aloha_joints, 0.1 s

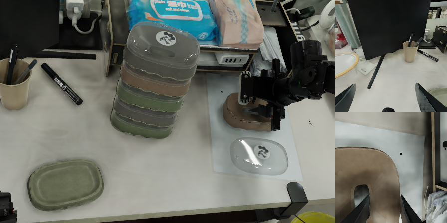R joints -5 118 82 -25 -15 -84, 492 -294 36, 45 21 -87, 89 -15 43, 41. L joints 1 2 1 -5 -6 2, 244 328 142, 98 12 -13, 12 -99 -4, 88. Camera -105 192 772, 59 -27 -76, -17 -96 21
[0.012, 0.027, 0.016, -0.084, -0.109, 0.040, 1.00, -0.080, 2.056, 1.426, -0.440, -0.256, -1.473, 0.46]

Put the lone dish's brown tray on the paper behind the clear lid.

[0.012, 0.027, 0.016, -0.084, -0.109, 0.040, 1.00, -0.079, 2.053, 1.422, -0.436, -0.264, -1.465, 0.30]
